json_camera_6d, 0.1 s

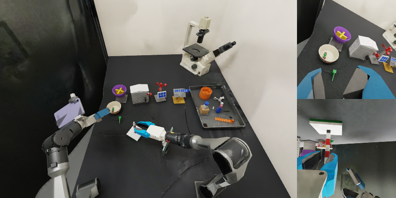R -71 171 854, -79 -10 61, -52 64 -57, 28. L -256 53 738, 17 -34 92, 88 -37 -30, 105. Camera 858, -1 -66 -75
{"right": {"position": [-0.071, 0.171, 0.854], "rotation": [0.334, 0.759, 0.559, -0.515, 0.644, -0.566], "gripper": 0.028}, "left": {"position": [-0.256, 0.053, 0.738], "rotation": [-0.445, -0.863, -0.238, 0.878, -0.370, -0.304], "gripper": 0.105}}

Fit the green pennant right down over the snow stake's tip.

{"right": {"position": [-0.064, 0.170, 0.845], "rotation": [0.330, 0.758, 0.562, -0.515, 0.644, -0.567], "gripper": 0.029}, "left": {"position": [-0.256, 0.053, 0.738], "rotation": [-0.446, -0.863, -0.237, 0.878, -0.370, -0.304], "gripper": 0.106}}
